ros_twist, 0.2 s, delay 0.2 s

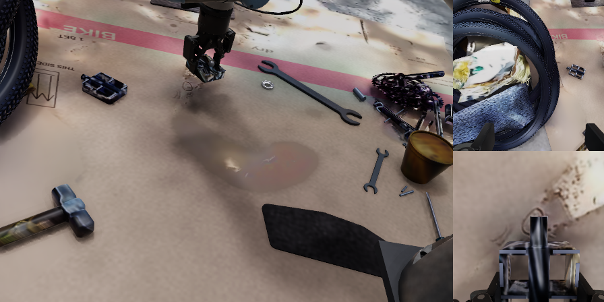R 765 -99 95, 0 0 -100, 65 -76 0, 69. L 368 441 749, 48 -1 -88, -1 -100 0, 87. Camera -237 -61 708, 75 -11 -66, 3 -98 20

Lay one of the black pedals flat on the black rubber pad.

right_twist: {linear: {x: 0.000, y: 0.000, z: -0.002}, angular: {x: 0.00, y: 0.00, z: 0.00}}
right_gripper: {position: 0.029}
left_twist: {linear: {x: 0.000, y: 0.000, z: 0.000}, angular: {x: 0.00, y: 0.00, z: 0.00}}
left_gripper: {position: 0.087}
